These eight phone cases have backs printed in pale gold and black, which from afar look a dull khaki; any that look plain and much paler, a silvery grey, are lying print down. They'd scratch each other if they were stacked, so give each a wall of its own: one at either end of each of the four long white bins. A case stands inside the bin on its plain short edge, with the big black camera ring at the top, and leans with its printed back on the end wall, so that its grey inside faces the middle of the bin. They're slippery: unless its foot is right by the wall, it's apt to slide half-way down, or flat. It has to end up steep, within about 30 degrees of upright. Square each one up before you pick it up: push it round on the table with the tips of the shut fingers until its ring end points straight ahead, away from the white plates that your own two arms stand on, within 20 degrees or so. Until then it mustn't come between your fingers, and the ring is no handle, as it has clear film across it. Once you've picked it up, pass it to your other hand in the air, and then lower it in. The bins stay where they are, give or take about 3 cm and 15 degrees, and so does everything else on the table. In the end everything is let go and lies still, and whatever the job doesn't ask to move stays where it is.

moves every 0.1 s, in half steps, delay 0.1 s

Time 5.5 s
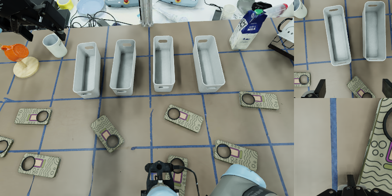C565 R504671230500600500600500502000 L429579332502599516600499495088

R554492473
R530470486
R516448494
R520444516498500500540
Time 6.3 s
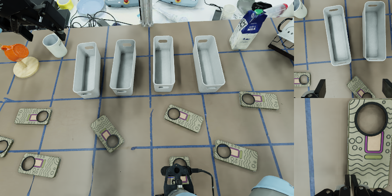C565 R514664231500600500600500502015 L429579332502599516600499495088

R559498565500500500540
R540500546500500500540
R526500528500500500540
R514500516500500500540
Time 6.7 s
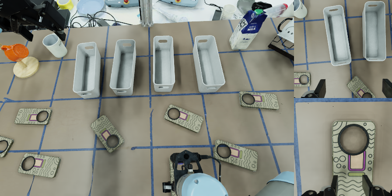C565 R521663239500600500600500502048 L429579332502599516600499495088

R506500508500500500534
R502500504500500500518
R502500502500500500508
R500500500500500500506
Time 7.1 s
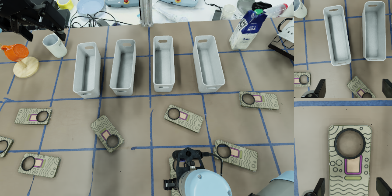C565 R522663240500600500600500502082 L429579332502599516600499495088

hold
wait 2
R500510498 L502500500500498500500
R502522498500502500500 L504502498498496498500
R502542496 L512504496496492496500
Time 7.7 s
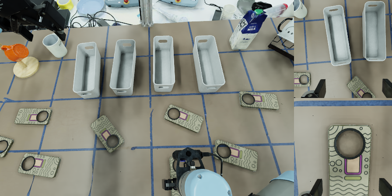C565 R522664240500600500600500502087 L429579332502599516600499496088

R502556496500504500500 L518506494492488492500
R502560498 L528510492488480488500
R502558498 L536512490484476486500
R502542500 L546516486480468482500
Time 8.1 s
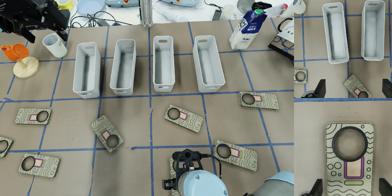C565 R522671240500600500600500500087 L431580331504599512600496502088

R502528500 L554518481478462478500
R500514500500500500460 L564522479474454474500
R500504500500500500460 L572524475470448470500
R500498500500500500460 L576526475468446468500
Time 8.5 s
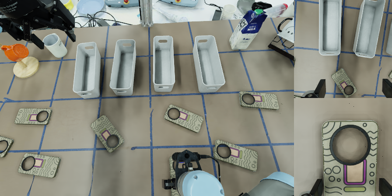C565 R522674240500600500600500500087 L437582329511599505598489516088

L580526473466442468500
R500484500500500500460 L582526473466442468500
R500472502500500500460 L582526473464442468500
R498436510502496502460 L584526473464442466500
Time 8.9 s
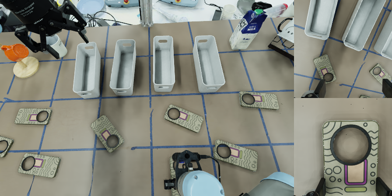C565 R522673240500600500600500500077 L447586325525597495588479544088

R494404518504492504460 L584530473464440466500
R487384554514472514490 L582530473464440466500
R479372584522454524490 L582528473464440466500
R469376622532434534490 L582528475464440466500
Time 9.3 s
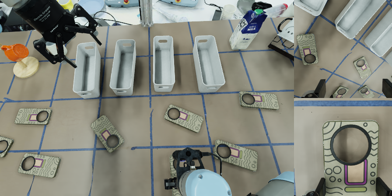C565 R521662243497600503600503507077 L457589322541591489571476567088

R463384648540418540490 L582526475466440466500
R460390666546408546490 L582524475466440466500
R458394678550402548490 L582524475466440466500
R458394682552400550490 L580524475466442466500
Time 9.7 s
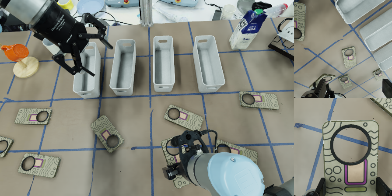C565 R517649260477596513590516541077 L467593319556582489548479585088

R458394684552398550490 L580524475466442466500
R458396684552398550490 L576524475466444468500
R458396684552398552490 L574522477468446470500
R460396684552400552490 L566520479472452472500
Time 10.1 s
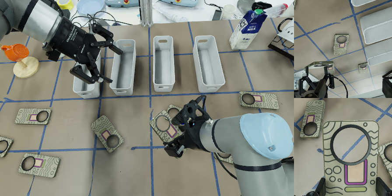C565 R511637282451585516560520578077 L477596317569572493523487596088

R460398682552400552490 L560518479474458476500
R466406666548410548490 L550514484478466480500
R469416650542418544490 L542512486482470482500
R477434618534436534490 L532508490488478486500
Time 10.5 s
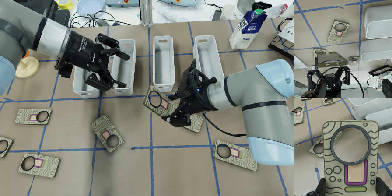C565 R507627300431572509525512596077 L483598315575566498507495600088

R483448590526452526490 L524506492490484490500
R489466560516470516490 L514502494494490494500
R492480536510482510490 L510500496496494496500
R496488520506490506490 L506500496
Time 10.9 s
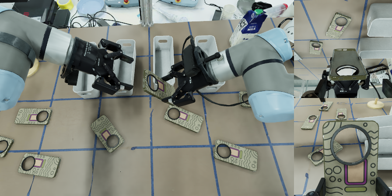C565 R504620312422563500500501600077 L486599314579562501499500600088

R498494510 L504500498
R500496506
R500496504
R502498504
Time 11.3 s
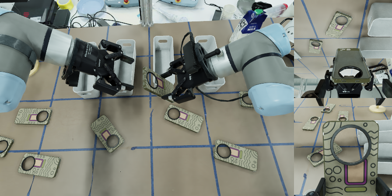C565 R504619313421562499498500600077 L486599314579562501498500600088

R502498504
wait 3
L508502500
L516508500
L532518500
L548530500
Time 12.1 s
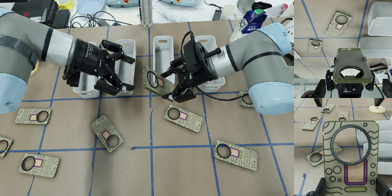C565 R504619314421562499498500600077 L488599313579561501498500600088

L558542499
L564548501
L558546501
L548540502
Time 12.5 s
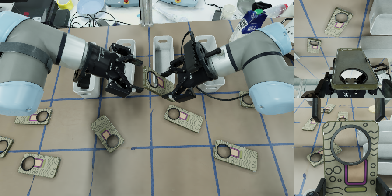C565 R504619314421562499498500600077 L494603313579561501498500600088

L530526500500498498460
L512512500500498498460
L502506500500500498460
hold
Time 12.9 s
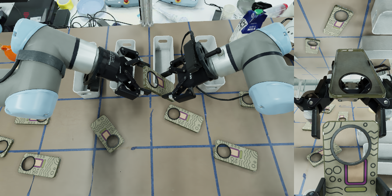C565 R504619314421562499498500600077 L498606314579561502498499600078

L500504498498500500460
L500504498498500500460
L500504498498500500460
hold
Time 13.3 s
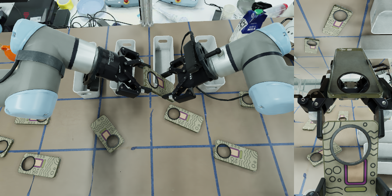C565 R504619314421562498498500600077 L498606314579561502498499600078

hold
L500504498
R498498500500502500514 L500504498
R496500500500502500510 L500504498
R506492500500502500510
R516484500500500500510
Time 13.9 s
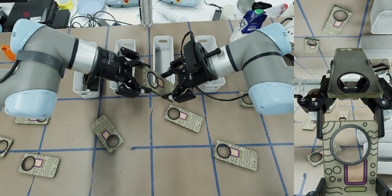C565 R504619314421562499498500600077 L498606314579561502498499600078

R542470502498504498510 L494504506496496502490
R566458499496506496500 L484504516494492504490
R582474499490522488460 L462506540490480510490
R590492495484536482460 L441506563486468514490
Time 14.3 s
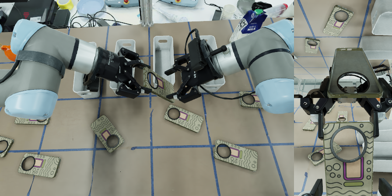C565 R509616314422562499500501600087 L497606314579561502496501600078

R592530493474558472460 L411508593480452520490
R592562487464576462490 L385508619474438524490
R594586485458590456460 L365510637470428528490
R596600485454598452460 L353510649466420530490
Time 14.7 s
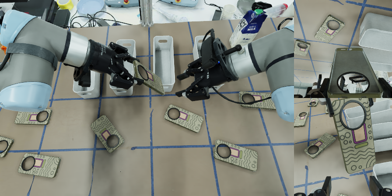C565 R519619313430571508521510597055 L488607323573567510479508597078

R598608483452604448460 L345510657464416532490
R598610481452606448460 L341512659464414534490
R598612481451608446460 L340512662464414534490
R600612479451610446466 L337512660464414534490
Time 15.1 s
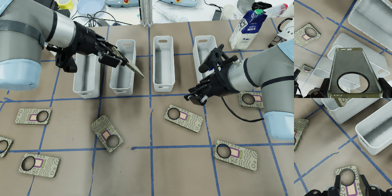C565 R532633311455588517566520573018 L468609344555580523443517580078

R598612479451608446482 L337512660464414534490
R598610479451606446492 L337512660464414534490
R588600479458596452494 L337512658464414534490
R578586483462584456500 L337512658464414534490
